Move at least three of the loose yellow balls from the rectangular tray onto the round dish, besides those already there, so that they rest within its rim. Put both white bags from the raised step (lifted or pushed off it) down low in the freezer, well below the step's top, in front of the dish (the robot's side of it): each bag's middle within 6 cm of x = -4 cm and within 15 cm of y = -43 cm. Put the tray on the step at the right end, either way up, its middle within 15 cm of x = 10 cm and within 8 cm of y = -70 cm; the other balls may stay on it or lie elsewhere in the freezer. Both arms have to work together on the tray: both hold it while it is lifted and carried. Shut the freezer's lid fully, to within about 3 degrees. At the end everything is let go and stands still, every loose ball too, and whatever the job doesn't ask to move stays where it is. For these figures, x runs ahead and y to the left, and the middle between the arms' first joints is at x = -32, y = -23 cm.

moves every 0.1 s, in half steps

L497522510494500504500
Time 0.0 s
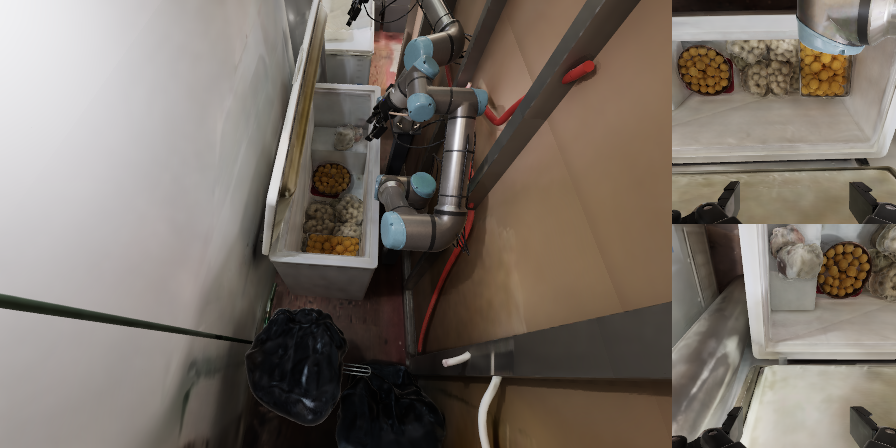C563 R517700637451587505492502400088 L532701452450587504490499401088

L493542517485500507500
L487582533473500512500
L482614545463500517500
L478642552454502521500
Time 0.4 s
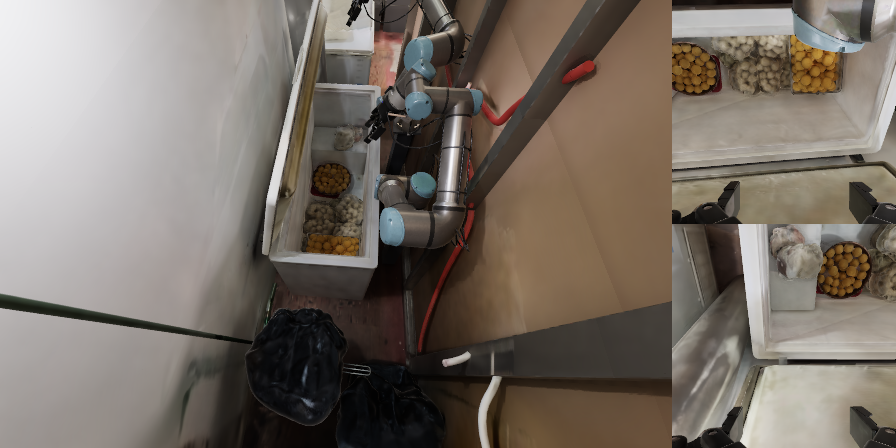C563 R517700637451587505492502400088 L531710455447585496490489401088

L476658556450502524500
L472670552448502524495
L470676546446502522495
L469682534446502518493
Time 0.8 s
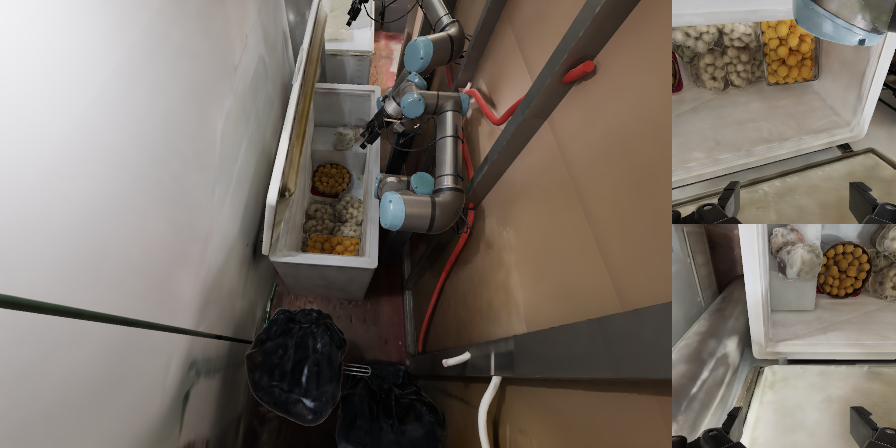C563 R517700637451587505492502400088 L528729462439576479492467406086

L466684523449500512490
L463686509449498506494
L462686497452494500500
L459686481456492493495
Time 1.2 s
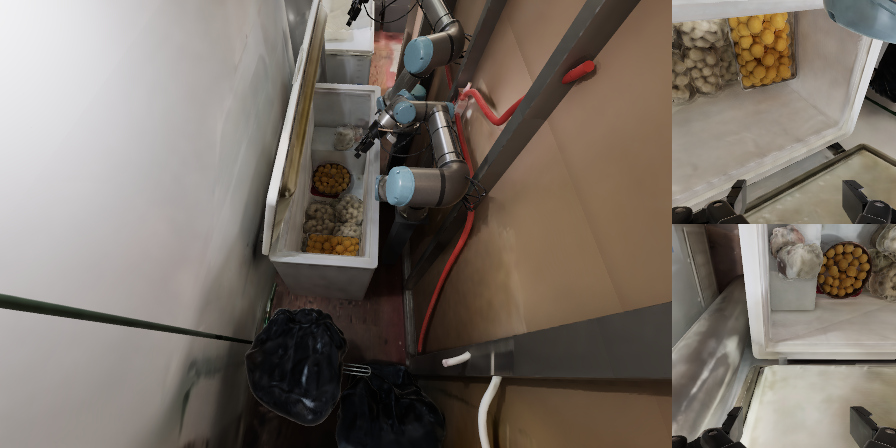C563 R517700637451587505492502400088 L524752465437568463494448415078

L456686471461488487500
L455684456465486481500
L454682448470482476500
L454680440476480472500
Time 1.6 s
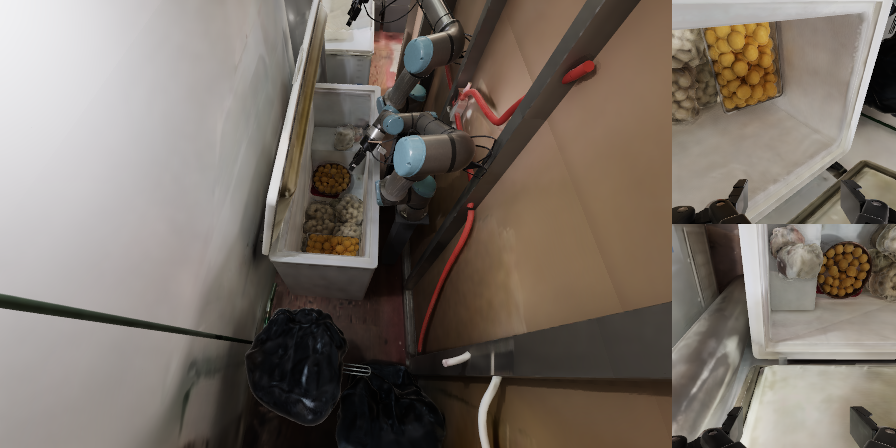C563 R517700637451587505492502400088 L519774461444566450494436423077

L455678434481478466500
L455676428489478465495
L456676424495476461495
L456674422501476462493
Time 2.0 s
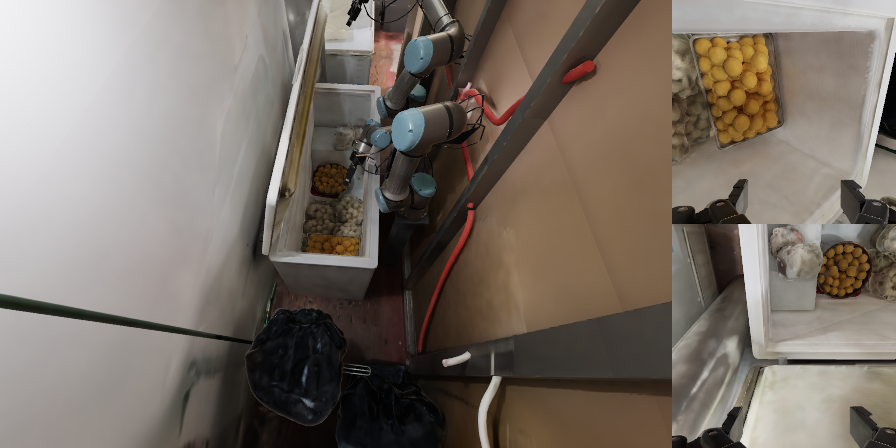C563 R517700637451587505492502400088 L513795453459570441492433426075

L456674420507476460490
L454672420513476463495
L454670418517478463500
L450668418523478466495
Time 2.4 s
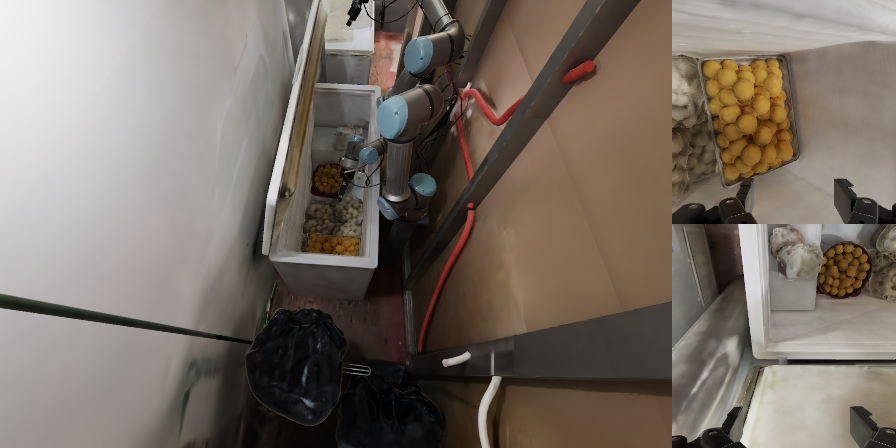C563 R517700637451587505492502400088 L507815444477577441489438423067

L448666418529480468500
L446664416532482472500
L445664411536482477500
L443660407540484481495
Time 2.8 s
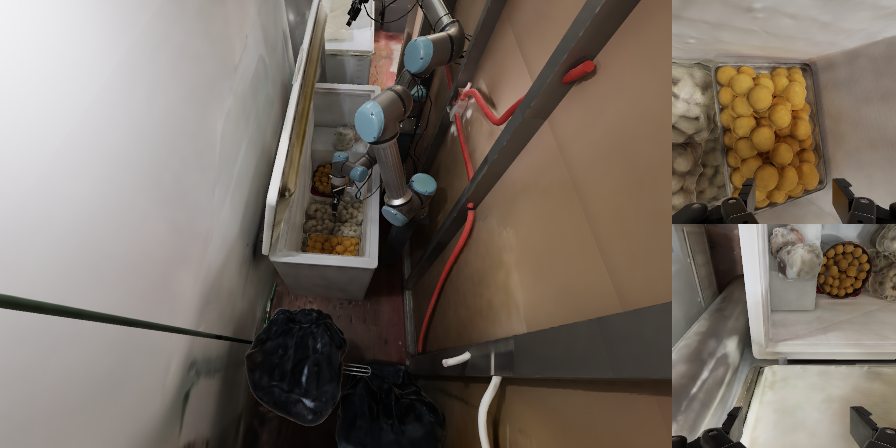C563 R517700637451587505492502400088 L501835434491586450489449414065

L441656403543486485500
L439648401547488492494
L438642399546490498494
L445618409542494501495
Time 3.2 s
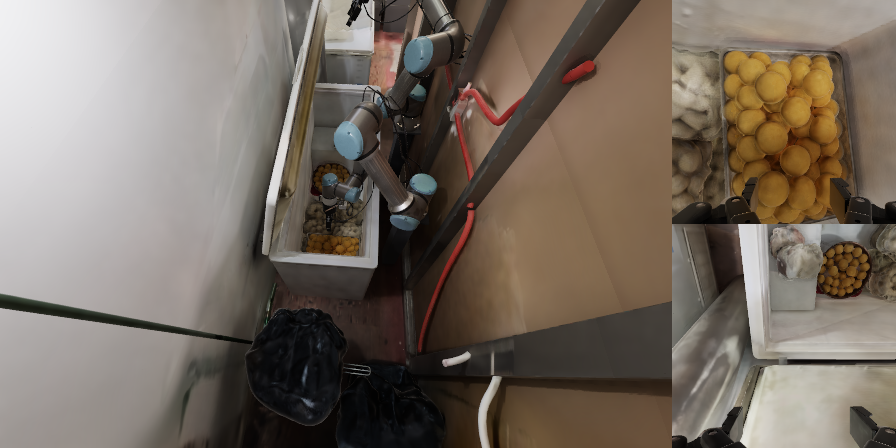C563 R517700637451587505492502400088 L494853423498594467492467406061

L450598420536496505500
L466566443526498504500
L479542462516498503500
L490522479510498501500
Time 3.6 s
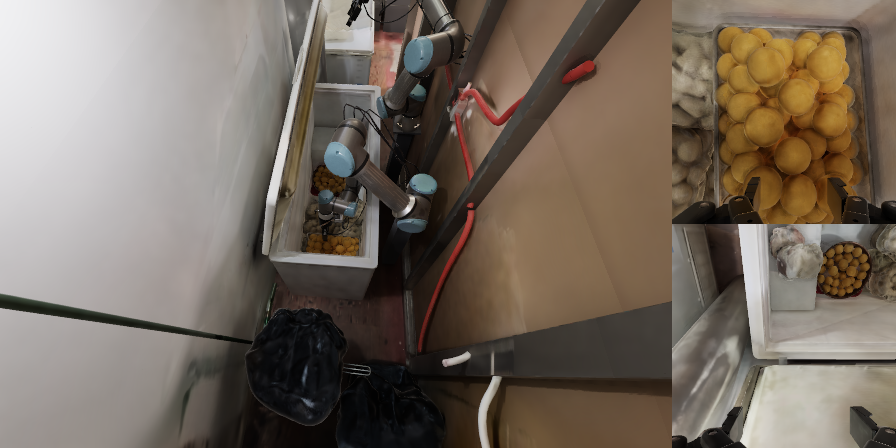C563 R517700637451587505492502400088 L489862415497598478493478403058

L495512490
L498506494
L498504498
hold
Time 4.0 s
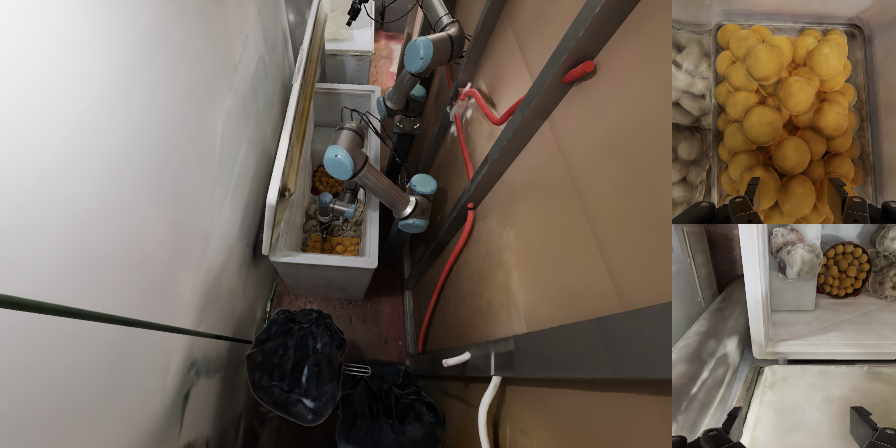C563 R517700637451587505492502400088 L488863414497598480494480402058

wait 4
L504520496
L507540490
L509570483500500502500
L512594477
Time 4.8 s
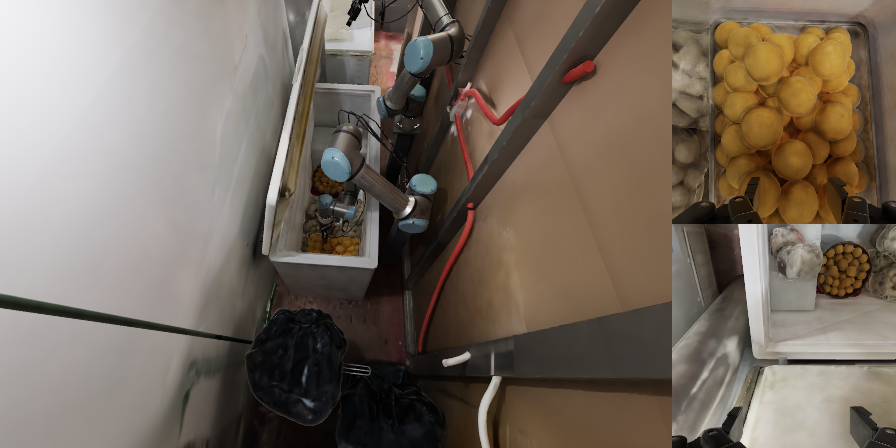C563 R517700637451587505492502400088 L489868413497598480494480402058

L510600475
L508596477
L504586478
L501574482
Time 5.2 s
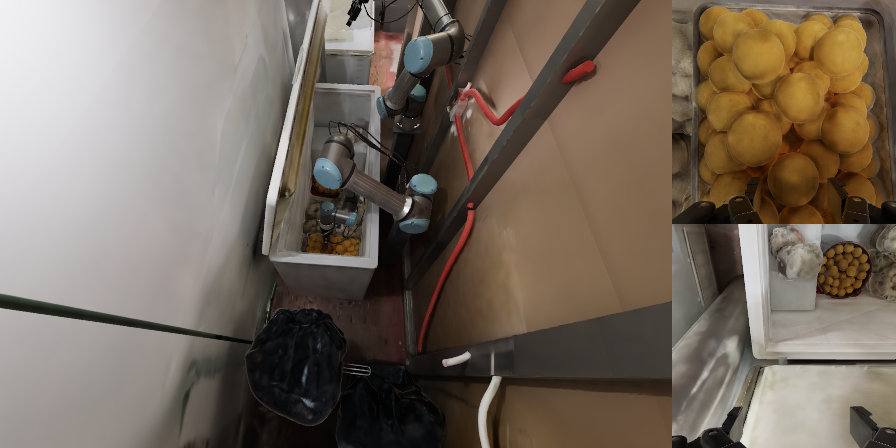C563 R517700637451587505492502400088 L490879410497598480494480402058

L499554486500500502460
L499534492500500502460
L498520494500500502460
L498510496
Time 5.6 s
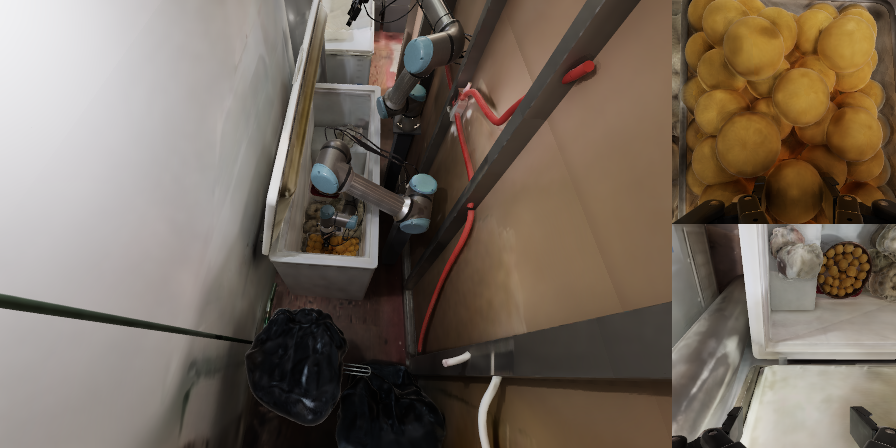C563 R517700637451587505492502400088 L490884409496598480494480402048

L498504498500500500460
L500502498500500500460
L500502498500500500460
hold
L502478504
L503456508
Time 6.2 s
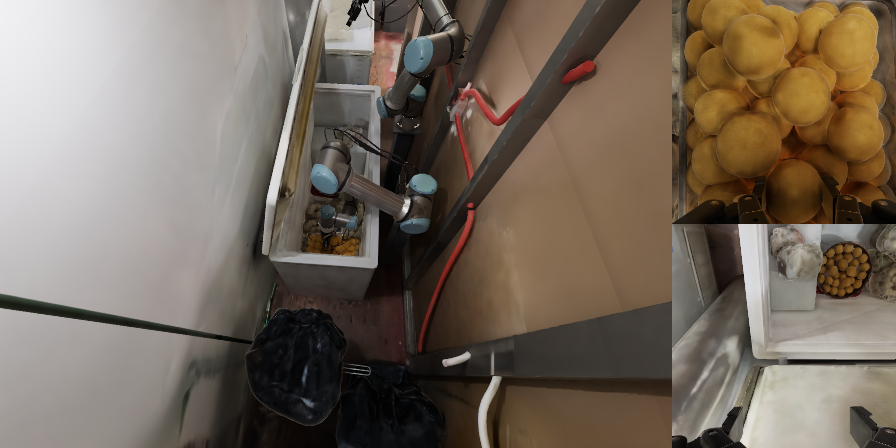C563 R517700637451587505492502400088 L490884409496598480494480402048

L504418524
L503386542
L498390580502502500490
L493402614504504500490
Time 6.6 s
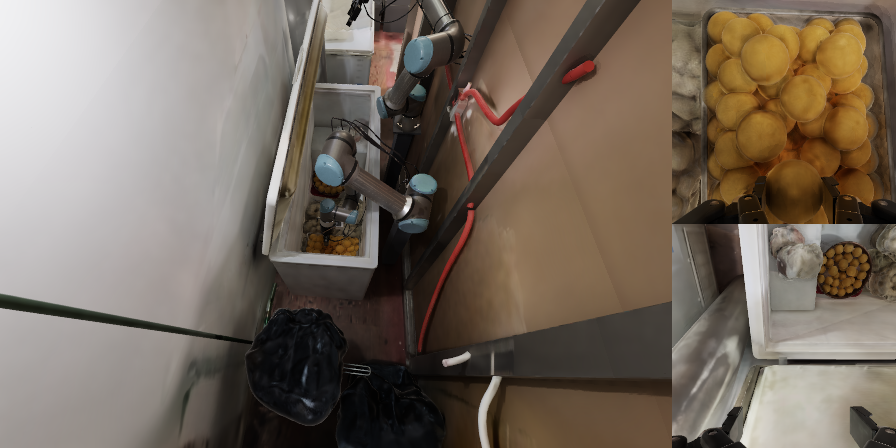C563 R517700637451587505492502400088 L490873414496598481494480402048

L487436647508508499490
L481464669510510499490
L478486681512512497490
L473498688514512497490
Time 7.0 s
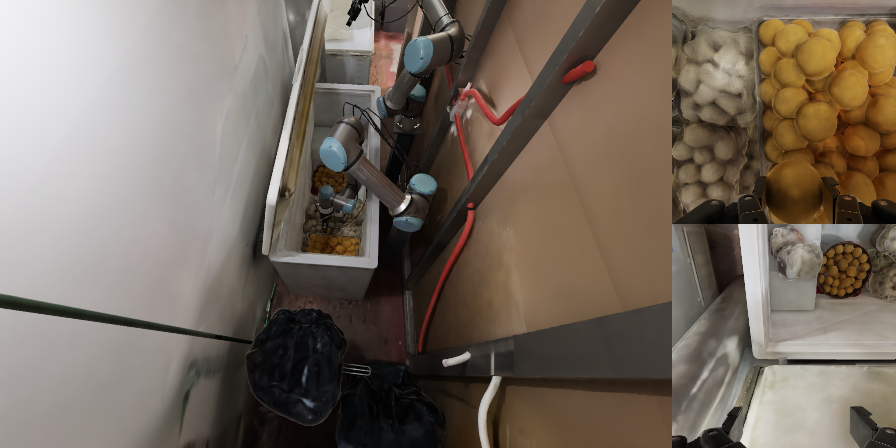C563 R517700637451587505492502400088 L488868433496599484490484402048

L475508693514512497490
L479516695516512497490
L483524695516512499490
L489532694514512497490
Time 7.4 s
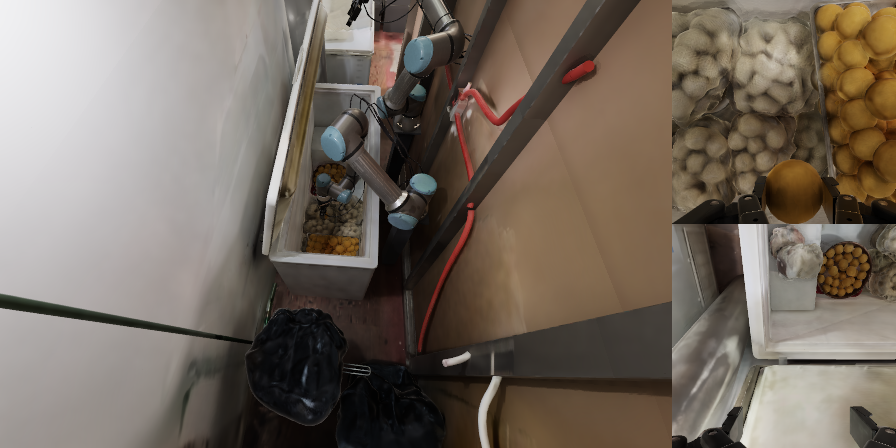C563 R517700637451587505492502400088 L485870456497600491485490402048

L495540692514514497490
L499544691514514497490
L503550689514514497490
L506554687514512497490
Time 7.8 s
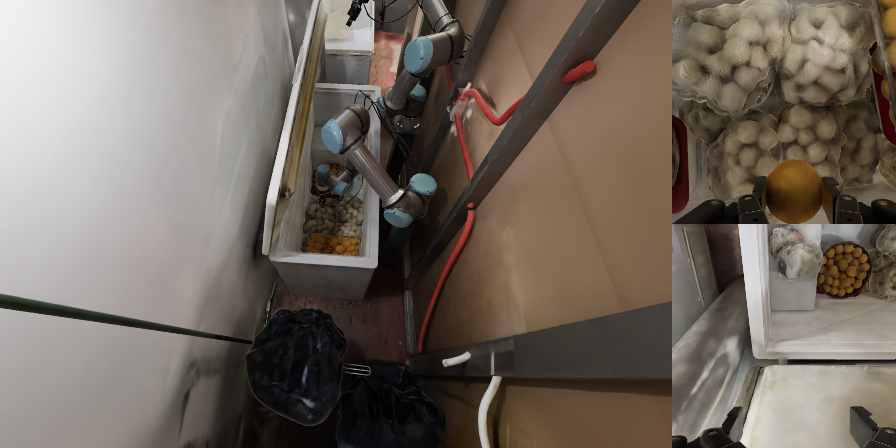C563 R517700637451587505492502400088 L485875479498600497479496402048

L508556687514512497490
L508558687514512497490
L508558687514512497490
L508558687514512497490
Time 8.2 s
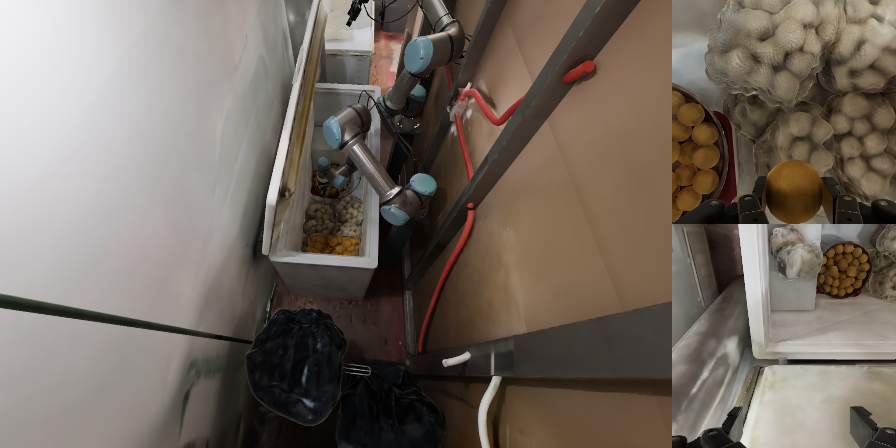C563 R517700637451587505492502400088 L485882501499600503474502403048

L510558687514512497490
L510558687514512497490
L510558683514512497490
L510556681514512499490
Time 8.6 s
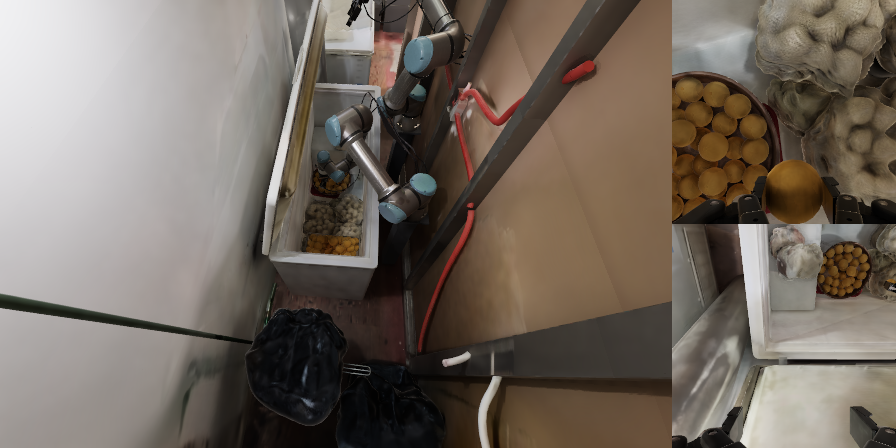C563 R517700637451587505492502400088 L486889524500600509469508405048

L508548657512510499490
L508542635510510499490
L505528593506506498490
L503518558
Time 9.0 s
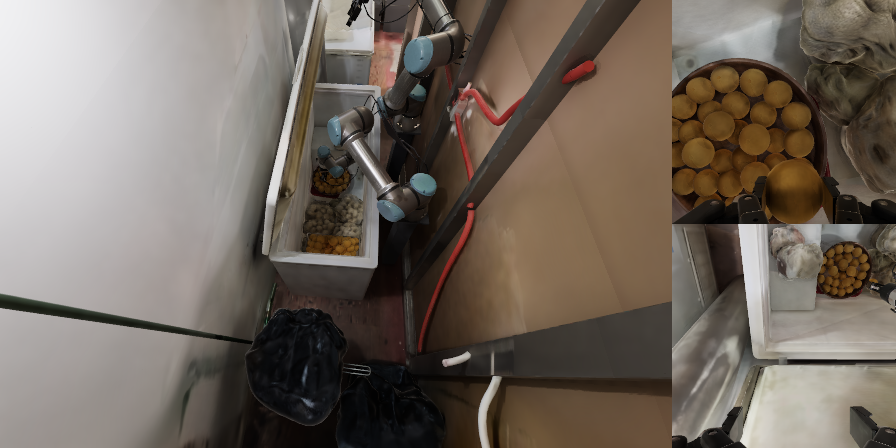C563 R517700637451587505492502400088 L487894540501599513466513407048

L504510530
L503506514
L502502506
hold
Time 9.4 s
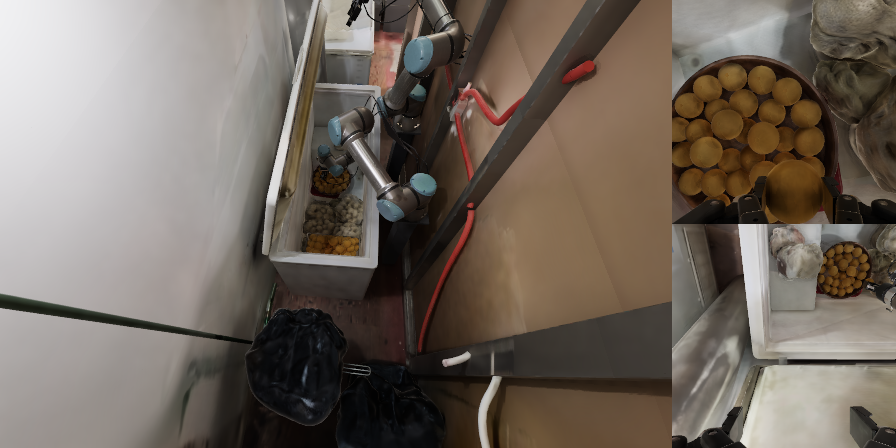C563 R517700637451587505492502400088 L487895543501599514465513407048

hold
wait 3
L500522504
L499544510
L498586520
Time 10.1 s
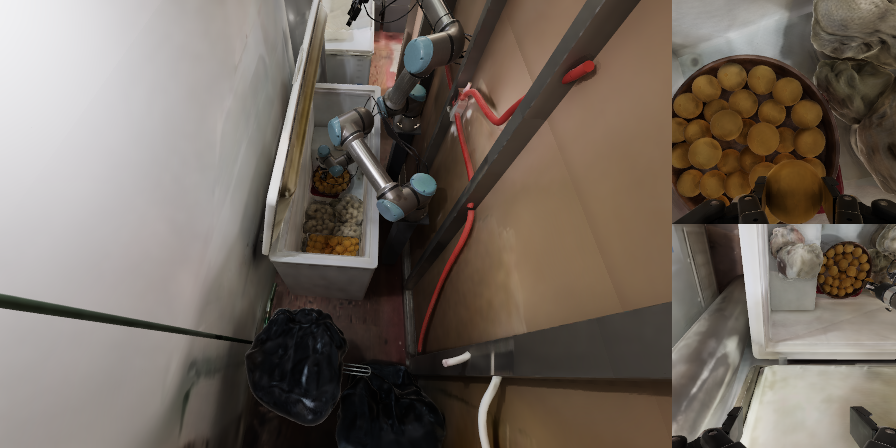C563 R517700637451587505492502400088 L487897544502599514465513407048

L498620530
L498632530
L498634526
L499616518
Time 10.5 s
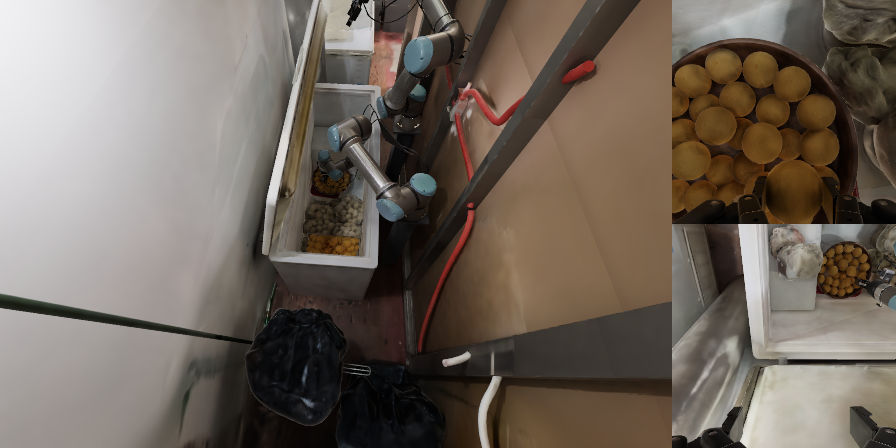C563 R517700637451587505492502400088 L487911547502599514465513407048

L499600512
L500568506502500500515
L500544504502500500515
L500524502500500500515
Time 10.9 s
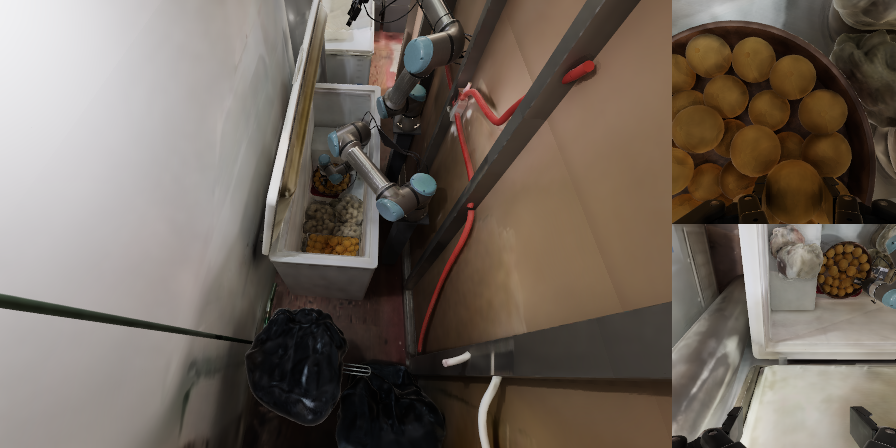C563 R517700637451587505492502400088 L487921548502599514465514407048

L500512502500500500515
L498506502500500500514
hold
hold
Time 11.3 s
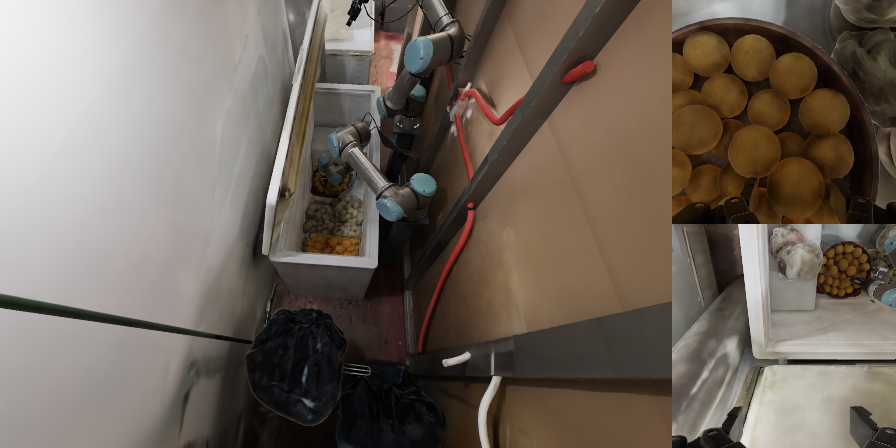C563 R517700637451587505492502400088 L487922548502599514465514407063

hold
hold
L500474496
L501450492
L498406480
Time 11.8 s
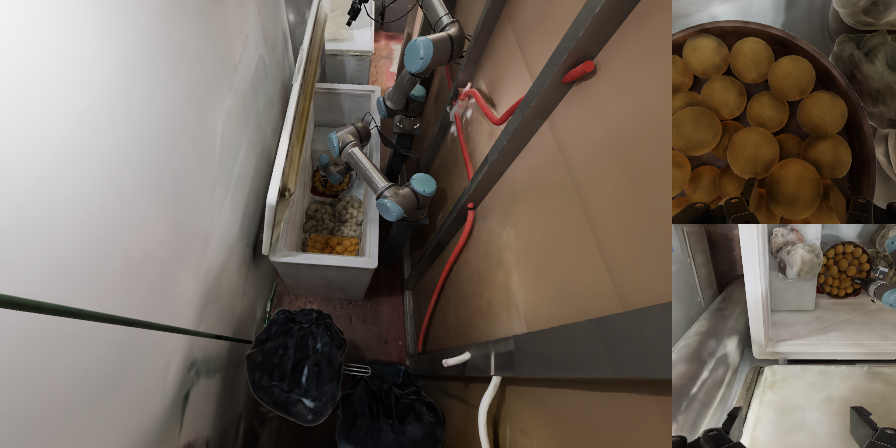C563 R517700637451587505492502400088 L487920547502599514465513407063

L494368471
L494346449
L493334429
L496348397500504500500
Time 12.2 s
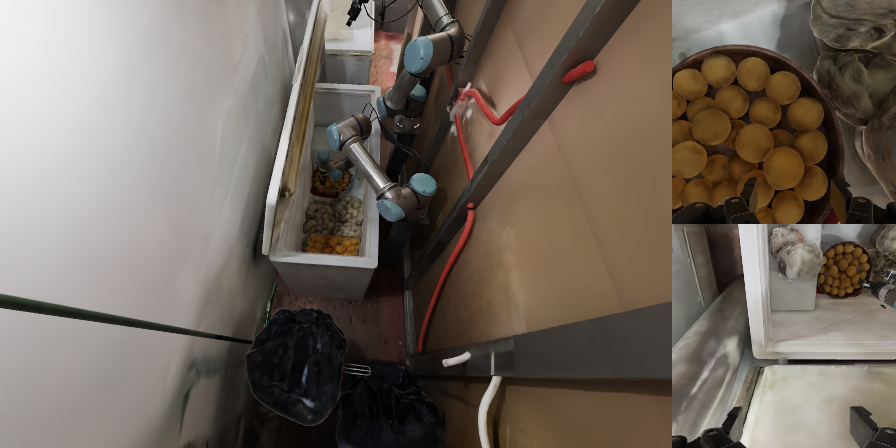C563 R517700637451587505492502400088 L486904542502599514465513407063

L496366367498506500500
L498388343498508498500
L497404327498508498500
L498416319498508498500
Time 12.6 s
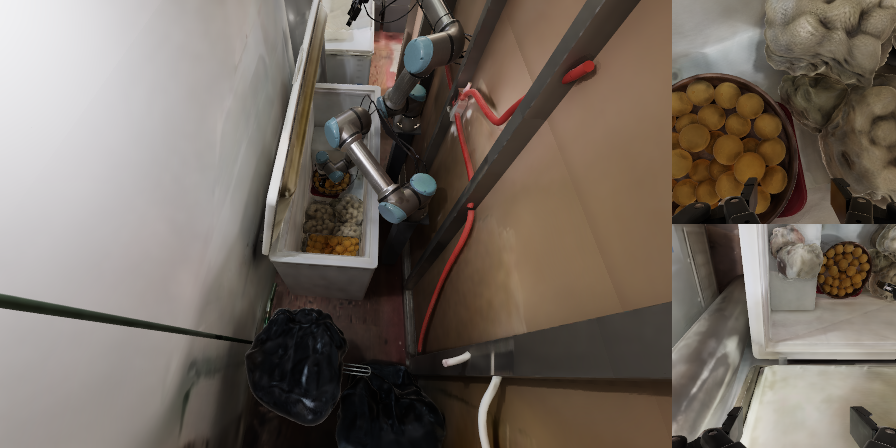C563 R517700637451587505492502400088 L486890524503599513463513408063

L498422315498508498500
L500424313498510496500
L501426311498510496500
L501428311498510496500
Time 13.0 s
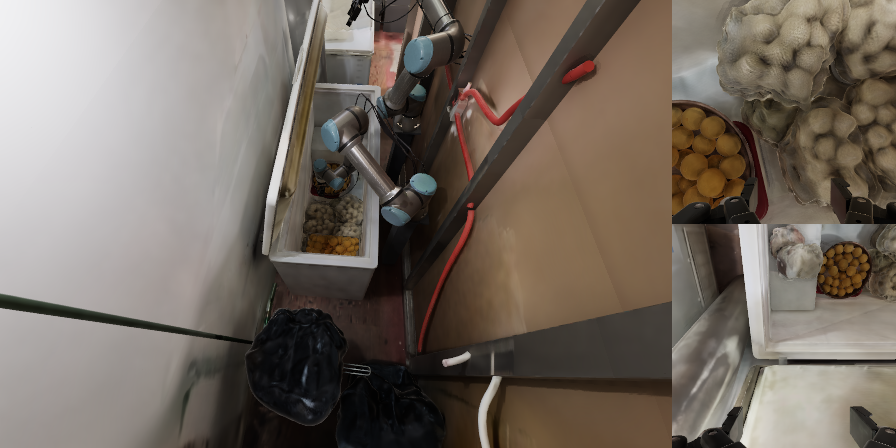C563 R517700637451587505492502400088 L486881502505599511460512409063

L501428309498510498500
L505434310498510498500
L507438308496508498500
L515446307496508498500
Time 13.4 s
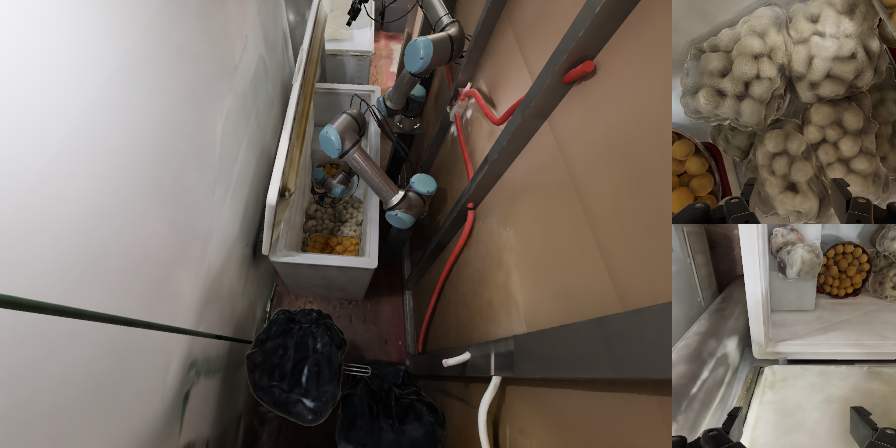C563 R517700637451587505492502400088 L486874479507599510456512411063

L519454305496508498500
L527466304496508498500
L533474302498508498500
L539486302498508498500
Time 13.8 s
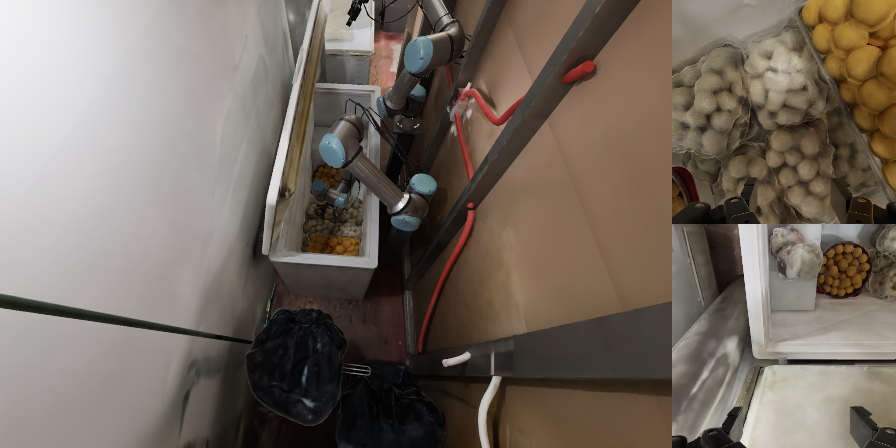C563 R517700637451587505492502400088 L489870455508599508453511412063

L543494303498508498500
L547500307498508498500
L549504309498506498500
L545504335498506498500
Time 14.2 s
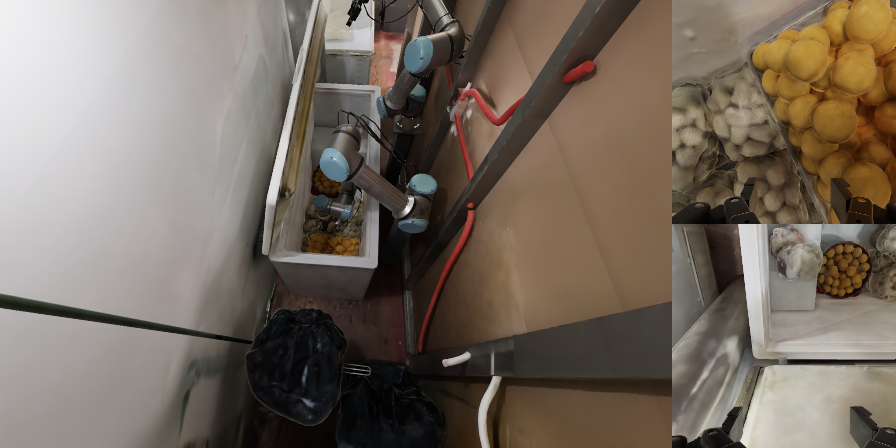C563 R517700637451587505492502400088 L494870432510599507451511414063

L539504359
L530504402
L521502437
L513502467
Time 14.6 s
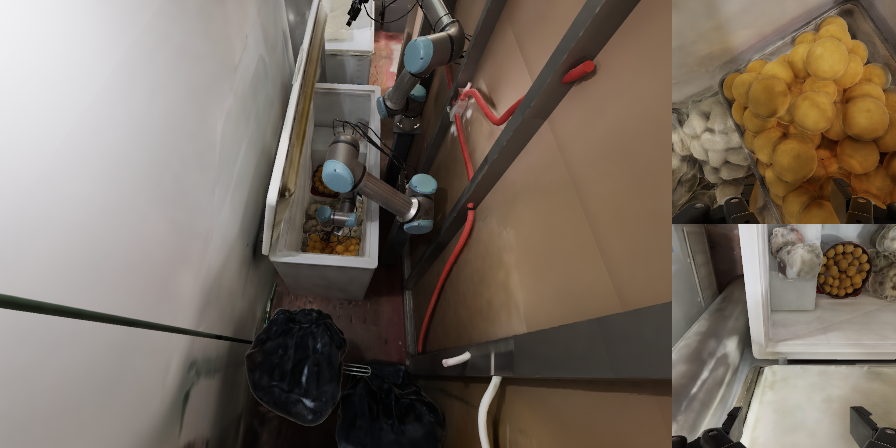C563 R517700637451587505492502400088 L497870418510599507450511414063

L507500483
L505500492
L504500496
L502500498
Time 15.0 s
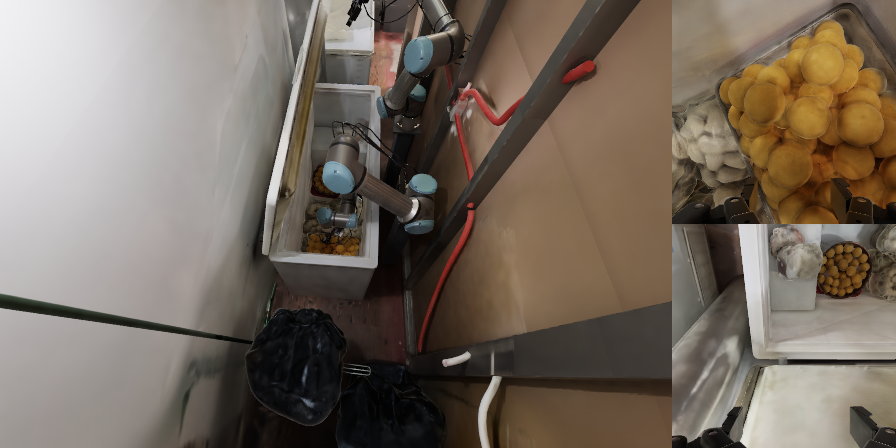C563 R517700637451587505492502400088 L498870417510599507450511414063

L502500498
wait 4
L502516502
L504532504
L506556504
L508576507
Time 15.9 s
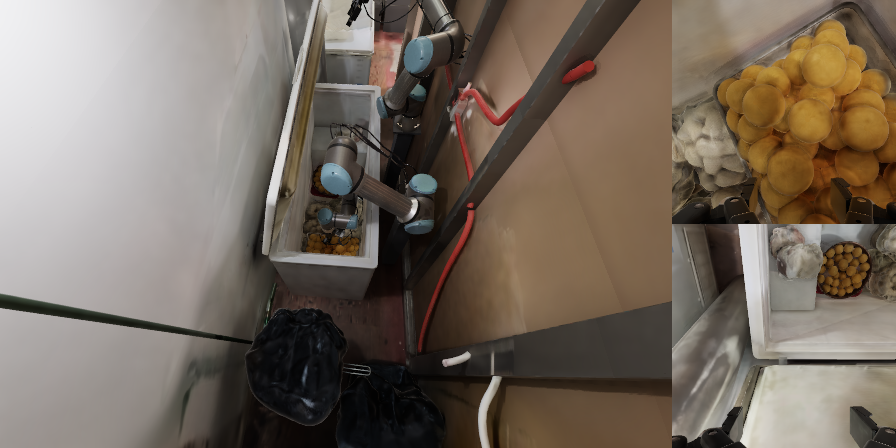C563 R517700637451587505492502400088 L499874417510599506450511414063

L508578507
L508576507
L506568506
L504562506
